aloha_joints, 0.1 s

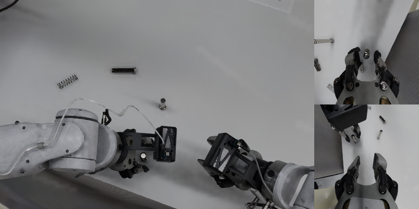R joints -57 -39 42 -99 -46 -43 26, 382 -83 115, 15 81 -57, 99 -17 1, 39. L joints 50 -54 -25 -105 50 -14 -58, 337 43 48, 16 -42 -89, -95 -30 -3, 38. Camera 237 -25 926, 25 9 -96, 34 -94 0
[0.871, -0.940, -0.428, -1.830, 0.868, -0.238, -1.007, 0.31, -0.989, -0.680, 0.736, -1.729, -0.804, -0.748, 0.445, 0.33]

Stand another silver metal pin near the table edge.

[0.859, -0.880, -0.462, -1.921, 0.810, -0.232, -1.060, 0.31, -0.902, -0.761, 0.698, -1.701, -0.734, -0.716, 0.627, 0.33]
